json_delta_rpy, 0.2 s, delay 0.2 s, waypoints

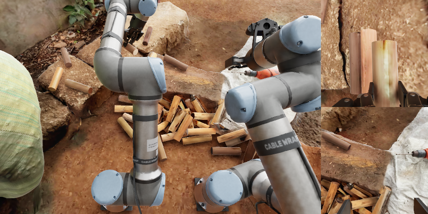R 377 -273 440, 50 -1 -87, 0 -100 1, 88. L 737 205 224, -23 49 -84, 60 -61 -52, 36. Camera -96 20 964, 50 0 -86, 0 -100 0

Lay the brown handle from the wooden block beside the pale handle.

{"left": {"position": {"x": 7.2, "y": 14.2, "z": -4.4}, "rotation": {"roll": 0.1, "pitch": 0.2, "yaw": -0.6}, "grip": 0.00}}
